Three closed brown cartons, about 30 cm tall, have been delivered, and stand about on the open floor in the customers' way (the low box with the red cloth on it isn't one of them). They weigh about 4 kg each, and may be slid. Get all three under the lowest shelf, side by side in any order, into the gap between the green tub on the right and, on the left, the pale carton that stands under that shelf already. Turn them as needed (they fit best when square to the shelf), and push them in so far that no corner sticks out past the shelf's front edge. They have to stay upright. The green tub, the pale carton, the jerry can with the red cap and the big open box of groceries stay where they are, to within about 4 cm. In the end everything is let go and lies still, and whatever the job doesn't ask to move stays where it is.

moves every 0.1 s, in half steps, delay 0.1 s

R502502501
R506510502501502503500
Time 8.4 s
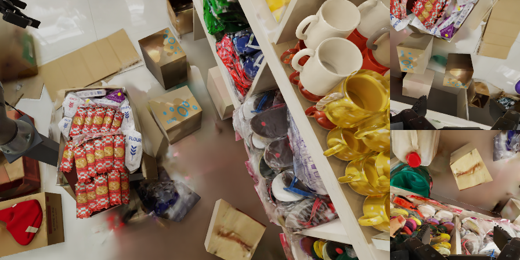C572 R539671194537588531438499579088 L377668403540587530439501579088

R514524504498506506500
R522540507498510511500
R528554512496512514500
R533566515496516517500
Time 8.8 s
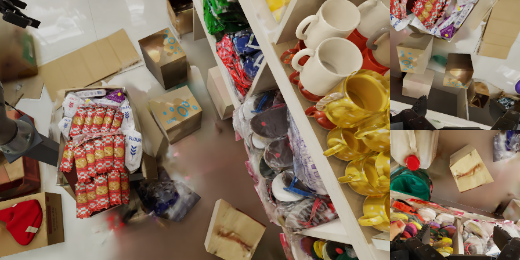C572 R543677195533590528442496582088 L377668403540587530439501579088

R536578522494518516500
R538590530493522517500
R535604538491522518500
R532614545489526517500
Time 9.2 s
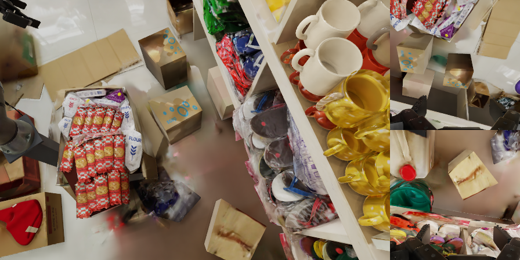C572 R550693200526594520454494589088 L377668403540587530439501579088

R526622551487526513500
R519630558483530511500
R508636563483530508500
R496642567482530505500
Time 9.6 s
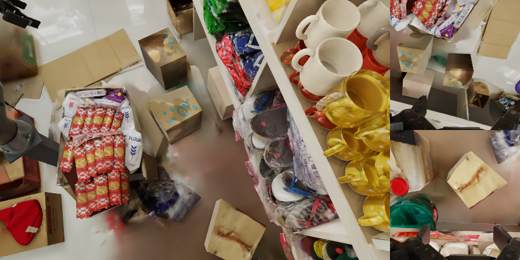C572 R553713208522597508468499595088 L377668403540587530439501579088

R486644568481530499500
R475646567481530497500
R464642565481530492500
R453638560483528489500
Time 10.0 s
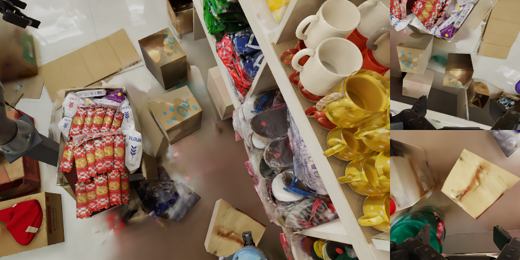C572 R551739221523597493487510599088 L377668403540587530439501579088

R445632555485526483500
R437628547487524480500
R433618540488524478500
R431608531489522476500
